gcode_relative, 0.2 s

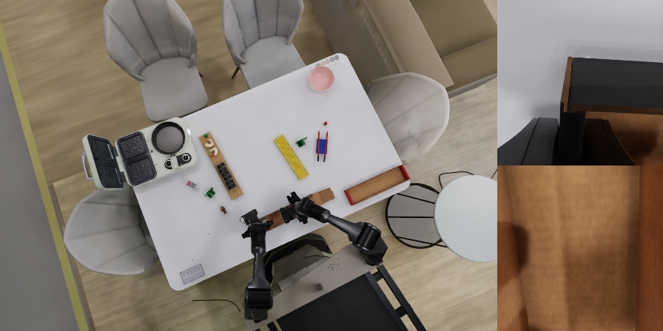R 313 -64 14, 0 8 -100, 100 -2 0, 67. L 310 144 40, -1 0 -100, 0 -100 0, 8. Camera 401 135 1497, 13 -5 -99, -42 -91 -1

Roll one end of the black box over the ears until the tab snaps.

T1 G91 G1 X-0.3 Y0.2 Z0.0 A0.0 B0.0 C0.5 S64.7
T2 G91 G1 X0.0 Y0.0 Z0.0 A0.0 B0.0 C0.1 S0.0
